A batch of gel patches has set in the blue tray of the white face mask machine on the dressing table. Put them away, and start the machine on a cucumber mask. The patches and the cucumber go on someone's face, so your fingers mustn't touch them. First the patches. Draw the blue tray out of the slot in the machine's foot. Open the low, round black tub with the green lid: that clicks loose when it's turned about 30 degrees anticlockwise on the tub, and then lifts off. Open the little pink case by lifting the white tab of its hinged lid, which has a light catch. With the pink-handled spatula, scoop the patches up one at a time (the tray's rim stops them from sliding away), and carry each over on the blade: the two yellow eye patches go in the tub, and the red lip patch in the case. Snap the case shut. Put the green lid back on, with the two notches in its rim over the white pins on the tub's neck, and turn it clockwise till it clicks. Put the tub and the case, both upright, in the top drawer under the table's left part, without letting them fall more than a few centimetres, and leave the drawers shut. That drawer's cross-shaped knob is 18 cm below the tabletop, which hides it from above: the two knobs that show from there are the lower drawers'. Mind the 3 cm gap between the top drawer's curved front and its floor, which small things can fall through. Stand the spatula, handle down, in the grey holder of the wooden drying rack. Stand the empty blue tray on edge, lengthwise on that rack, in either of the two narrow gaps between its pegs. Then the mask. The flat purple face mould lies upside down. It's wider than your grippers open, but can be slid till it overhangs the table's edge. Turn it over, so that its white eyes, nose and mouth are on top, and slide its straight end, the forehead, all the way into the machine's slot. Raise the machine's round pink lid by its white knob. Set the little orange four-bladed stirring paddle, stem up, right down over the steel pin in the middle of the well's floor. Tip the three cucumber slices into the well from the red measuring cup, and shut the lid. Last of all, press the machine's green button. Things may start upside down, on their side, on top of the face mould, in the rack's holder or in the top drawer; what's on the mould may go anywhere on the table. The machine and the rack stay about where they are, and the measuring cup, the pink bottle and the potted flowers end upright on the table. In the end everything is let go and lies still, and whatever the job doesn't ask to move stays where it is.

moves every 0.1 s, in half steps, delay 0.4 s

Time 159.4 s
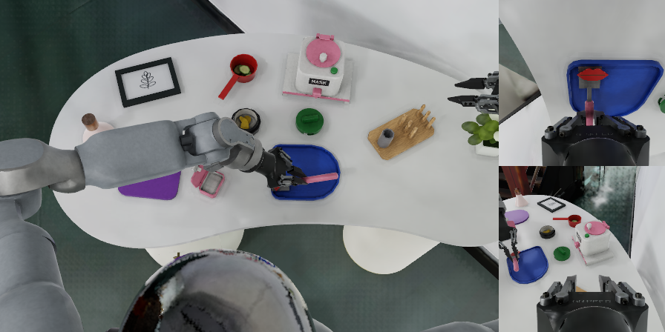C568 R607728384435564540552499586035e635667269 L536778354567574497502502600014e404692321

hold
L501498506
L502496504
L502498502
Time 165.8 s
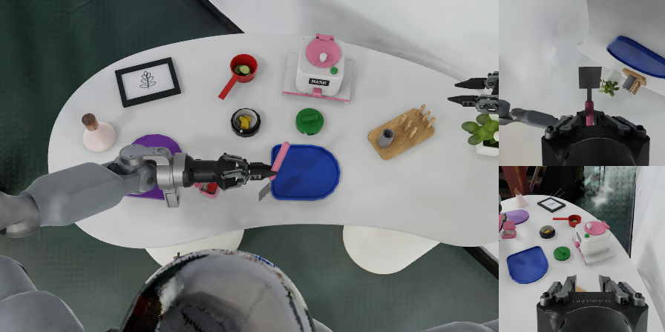C568 R607728384435564540552499586035e635667269 L518752351600498500501552585014e385702301

L548478516468484486490
L548482514466486488490
L551480518466486488490
L551480518466486488490
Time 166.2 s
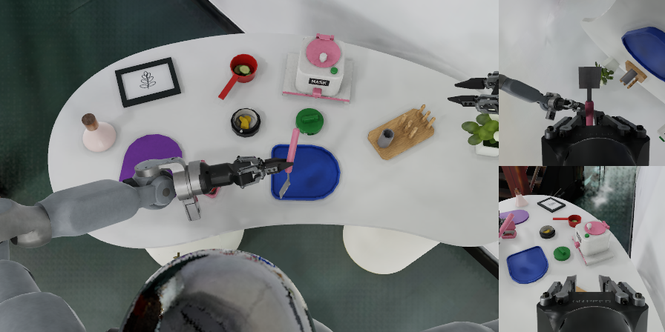C568 R607728384435564540552499586035e635667269 L526749355598489515497571571014e388707299

L552482514464488488490e527534489
L550482516464488488490e529534488
L551480520464488486490
L551484520464490488490
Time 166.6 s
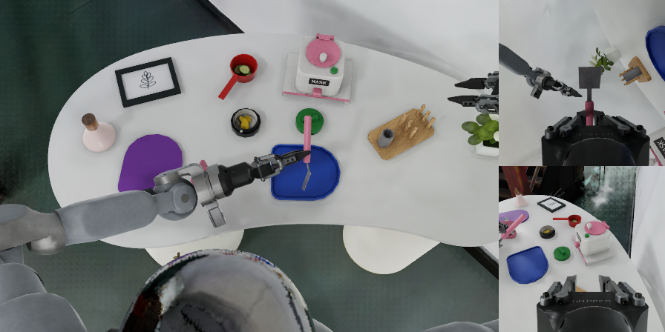C568 R607728384435564540552499586035e635667269 L536746360595487529496586551014e392712298

L549486518464490488490
L549486518464490488490
L549488518463492491490
L547488520463492491490
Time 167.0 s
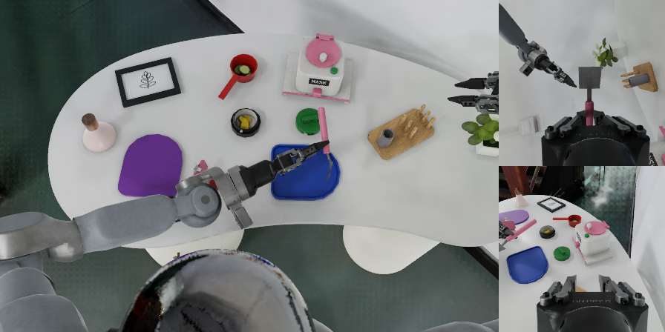C568 R607728384435564540552499586035e635667269 L545743364590489541500597526014e398718297

L545486523464492488490e548530494
L549490518464492488490e551530492
L547494518462492489490
L543498521463494491490
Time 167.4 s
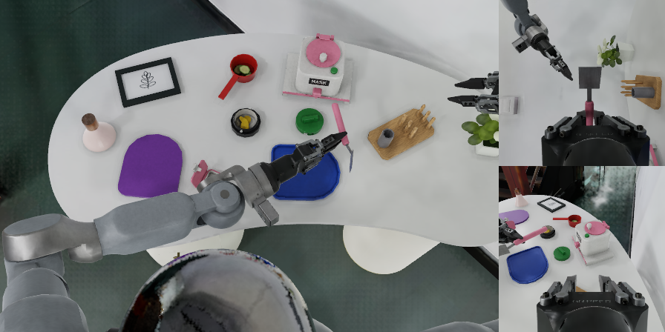C568 R607728384435564540552499586035e635667269 L554742368587495550506600499014e406723297

L539500523463494491490
L537500524463494491490
L539498521464494488490
L537502520464494488490
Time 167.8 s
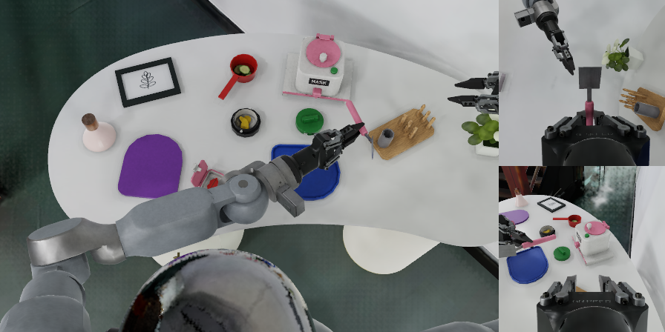C568 R607728384435564540552499586035e635667269 L564740372584502555515595473014e416728297

L535508520462496489490
L533510518460496489490
L531510520463496491490
L530508516462496489490
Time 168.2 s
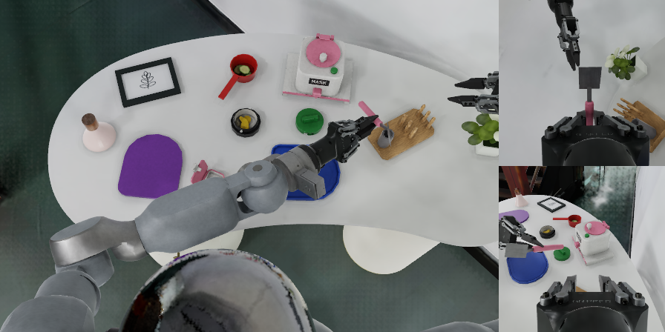C568 R607728384435564540552499586035e635667269 L572740376582511556523583450014e425730297

L526510517464496488490
L516506512479498493490e516488518
L511512507481498494490e507486521
L511512509479498495490
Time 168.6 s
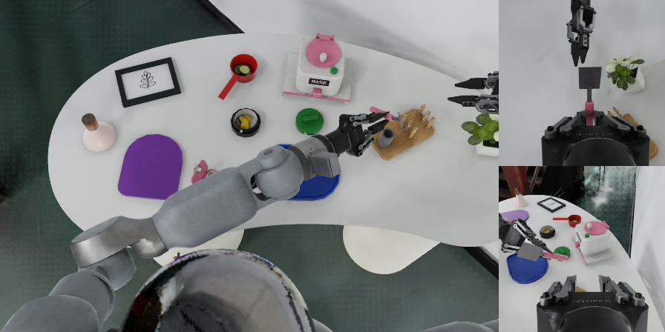C568 R607728384435564540552499586035e635667269 L578742379582520554531564430014e434732298

L513510508477498495490
L511502505485498496490
L507502505487498496490e502488518
L510508503485500494490e501484522
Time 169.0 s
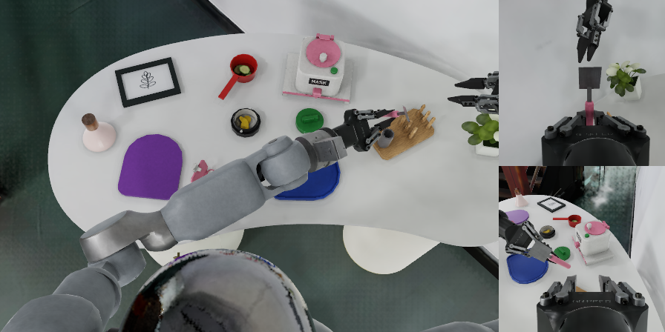C568 R607728384435564540552499586035e635667269 L582744381582524551536548420014e439731300

L509510507485500496490
L507512509483498496490
L508504503487498496490
L506500499494500499490e498490512
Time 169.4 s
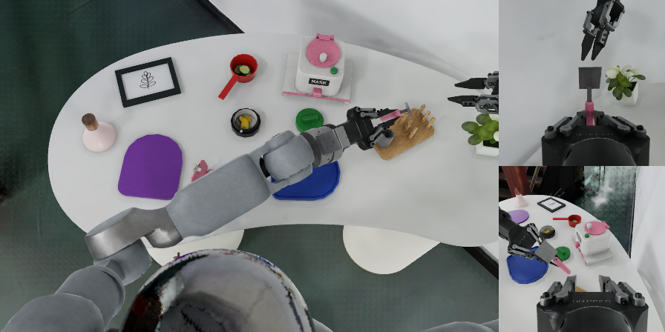C568 R607728384435564540552499586035e635667269 L584745381583526549538536415014e441730301

L502502498e494490515
hold
hold
hold
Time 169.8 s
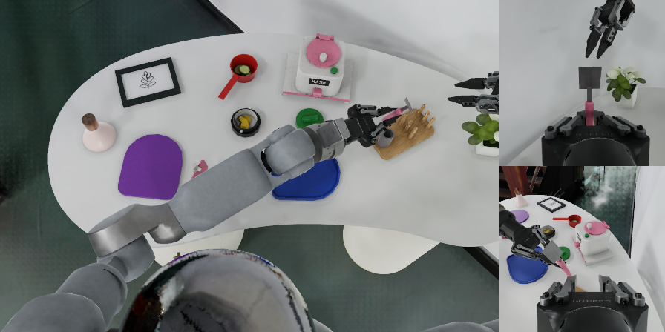C568 R607728384435564540552499586035e635667269 L585746382583528547540527413014e442729302

L504508501489498495490
L506512503481498490490
L506516501479498491490
L504512501485498496490e498490514
L506510499485498496490e494486519
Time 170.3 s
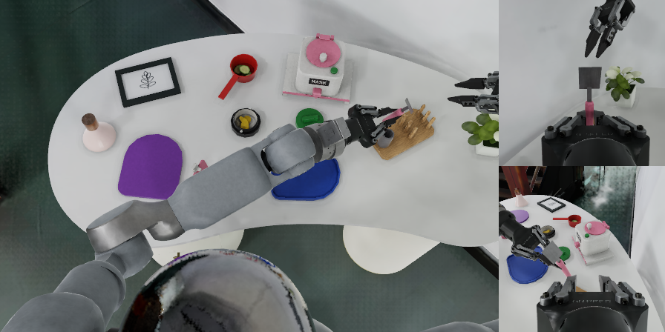C568 R607728384435564540552499586035e635667269 L585746383583529547540526412014e442728303

L502510502485500494490
L501514504483498494490
L502512502485498496490
L506504497492500497490e499492510
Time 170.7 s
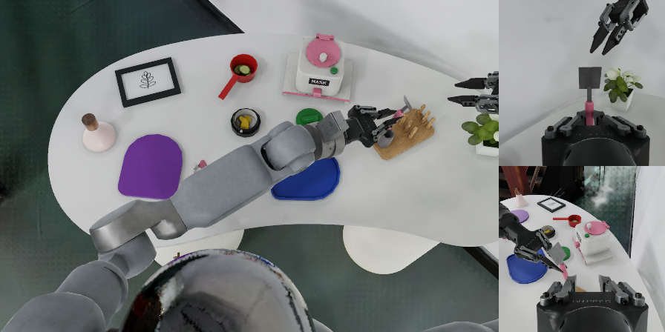C568 R607728384435564540552499586035e635667269 L586749383584531544543512410014e443728304

L503502496e493490511
hold
hold
hold
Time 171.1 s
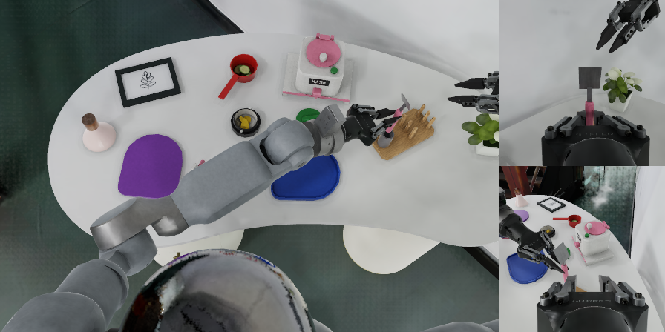C568 R607728384435564540552499586035e635667269 L586750383585532542544501410014e444727305

hold
L500512500
L500524500502500498490
L498542500
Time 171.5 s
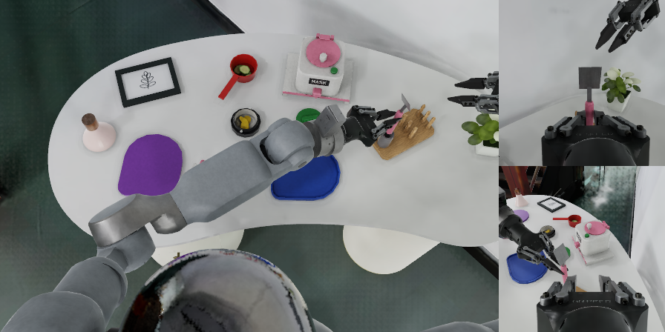C568 R607728384435564540552499586035e635667269 L586751383585532542544501410014e443726306

L499554496
L499560496e502496504
L500564498e503496506
L498542500
L498518502
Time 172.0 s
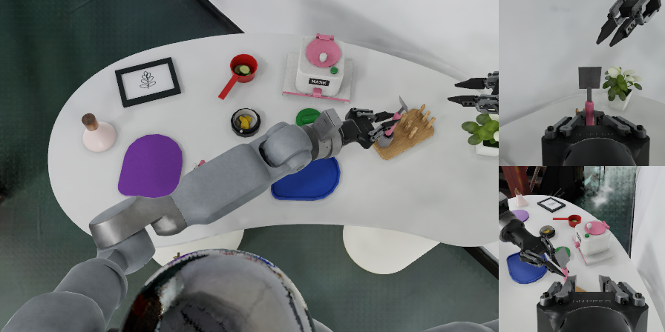C568 R607728384435564540552499586035e635667269 L586755383586530542544501410014e443727305

hold
hold
R476500505499494494500 L502498498500500500526
R453500510499488490500 L504498498500500500526
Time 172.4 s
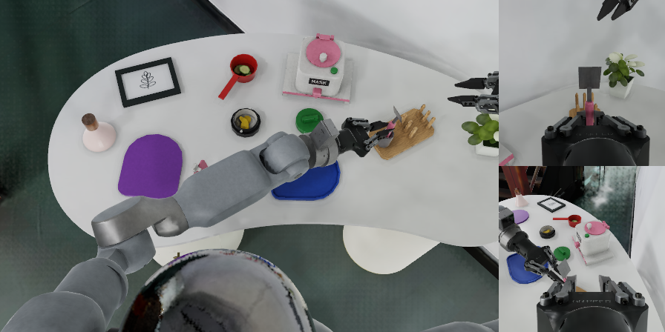C568 R607728384435564540552499586035e635667269 L586765383585531542544501410014e444726305

R432496517498482488500 L502500498500500500523
R431502515498482488500 L502500498500500500508e494488513
R427506515498482488500 Le492486517
R427512515497482488500
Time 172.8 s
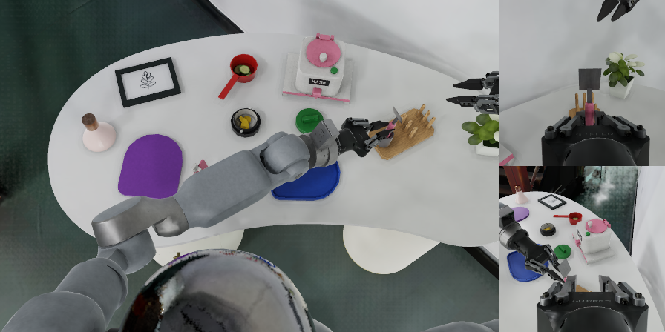C568 R605729384436566538550498587035e635667270 L586765383585531542544501410024e444726306

R432514517497482488500 L472492487
R437518514499484490500 L446482475
R457514509499490492500 L451486476
R461516507499492492500 L455480479500500500540
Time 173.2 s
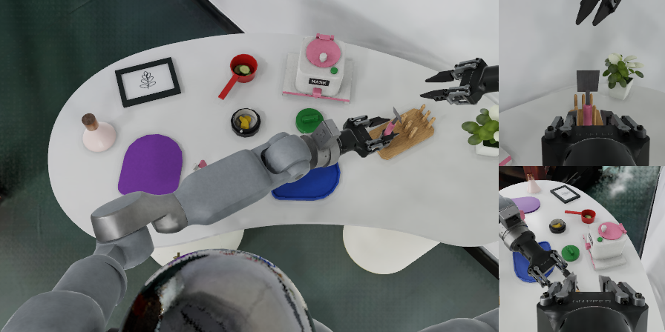C568 R591730387437572529538496592035e632666277 L586764383585531542544501410039e442725307

R457518509499490492500 L445478481498498500540
R455518510497488494500 L440484487498496500540
R459518509497490494500 L442492487498490500527
R465520510499490492500 L438496488496482502516
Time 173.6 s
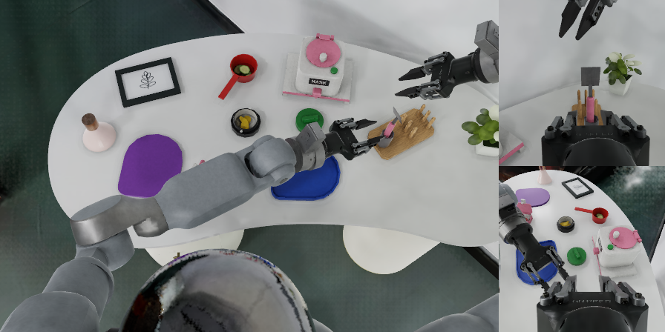C568 R580733390440577523529495596035e628666285 L578762380585531543544502410044e433726305

R461522509499490492500 L428500489494478503507
R475514507499494496500 L458494489498486500500
R477518507499494494500 L457498493498486500500
R475526509499492492500 L439506498496482502500
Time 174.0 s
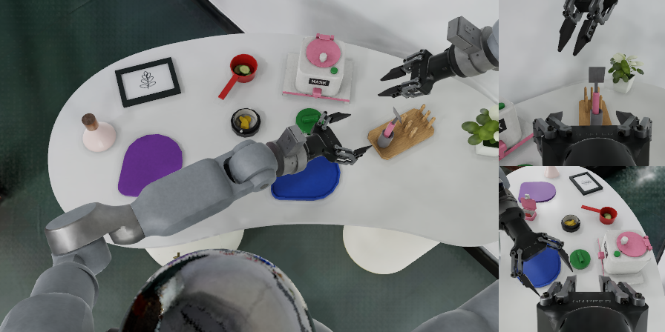C568 R572737391442580517521495598035e625666291 L565760379582533548550501413091e422727301

R461528509499490494500 L425512497495480505500
R476518505499494496500 L455504496496488502500
R482524504499494494500 L457502495498488500500
R477530507499492492500 L437510500496482502500
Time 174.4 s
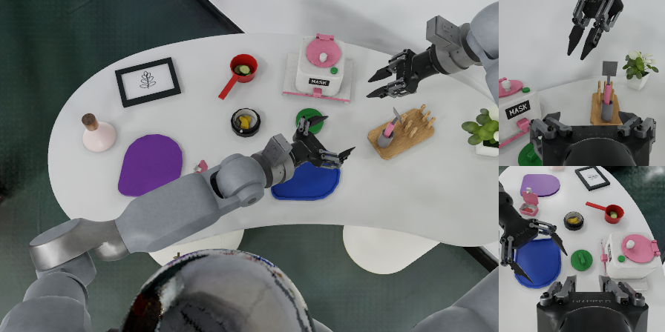C568 R566741393445582513516494599035e621667296 L554760378574535557561500421095e415729295

R465534506499490492500 L423520500494480503500
R476524503499492496500e479492523 L455508498498488500500
R480524504498494496500e479494523 L456510500498488502500
R483530508499492492500 L440512504496484502500
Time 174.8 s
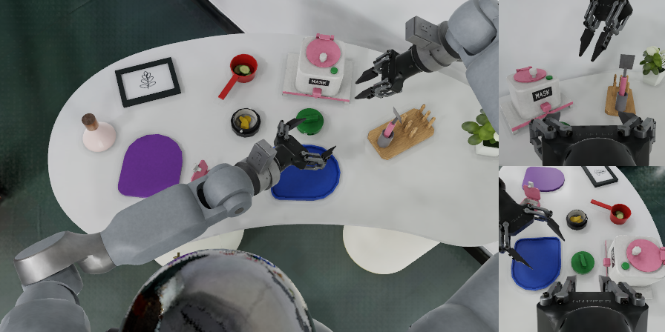C568 R560745394448585510510494599035e617667301 L542761378566538565570500428095e410730289

R469534508499490492500 L424520506495480505500
R480526501497494494500 L452512502498486502500
R486528502497494494500 L458512499498486502500
R486536504499492494500 L440518506496482502500
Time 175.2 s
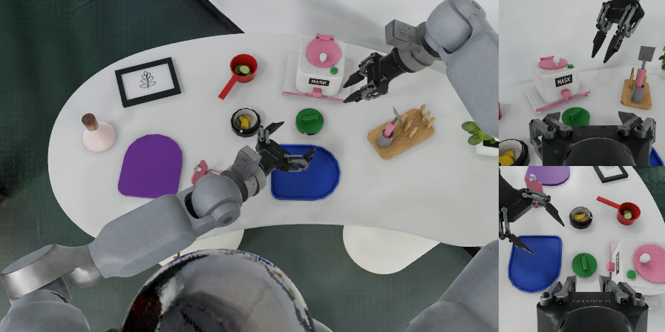C568 R555750396451587507504495600035e613667306 L530764379558540571577499437095e405731283

R478546501499490492500 L428526507494478503500
R486532500497492494500 L452518506496486502500
R488530502497492494500 L458518505496484502500
R490536503499492494500 L445522513497478504500
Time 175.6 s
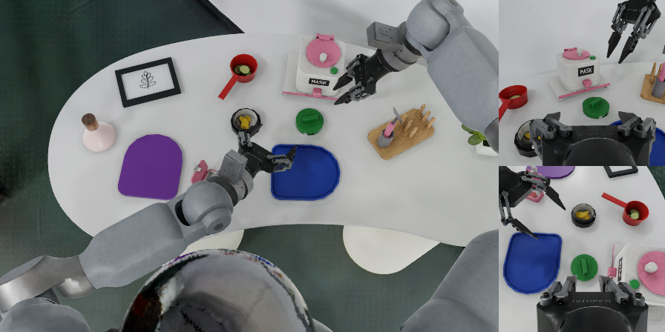C568 R550756397454589503498495600035e607669311 L519767380549543576584500447095e402732278

R486540500499492494500 L449528508494478503500
R492530499499496496500 L467522506496486501500
R496524501499496496500 L477520511498492502500
R498522500499496496500e479498513 L481522512
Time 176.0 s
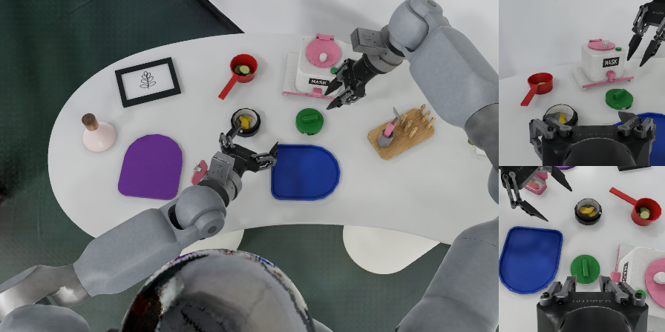C568 R547762397458591500491497600035e601671315 L507770383537545581591500459095e401732274

R496520501498496496500e479496513 L484522514
R500516502 L486518514500498500500
R500510502500498498500 L485514512
R500510500 L489510509500498502500
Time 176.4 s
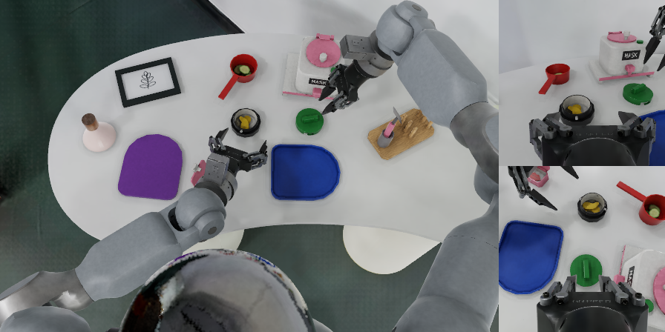C568 R545768397460592498487497599035e597673318 L501775385529548583594501467095e402734271

R498512500500498498500 L491508507
R500512500 L491508509500498500500e497494510
R500510498500498498500 L491508509e497494510
R500510500 L489510507498498502500
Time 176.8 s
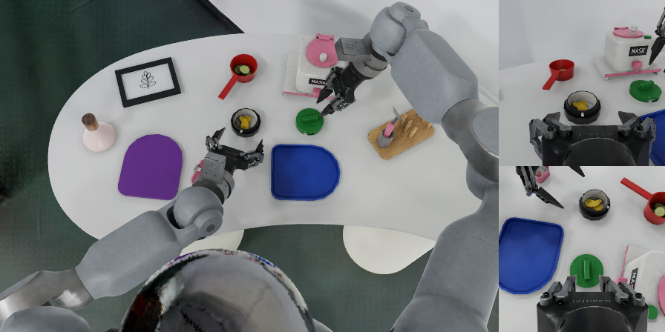C568 R544771397462592496485498599035e594673319 L499778387528548583595500468095e402734272

R500508500 L492508503
R502506500 L496504501
Re497492504 L500502500
Re497490504
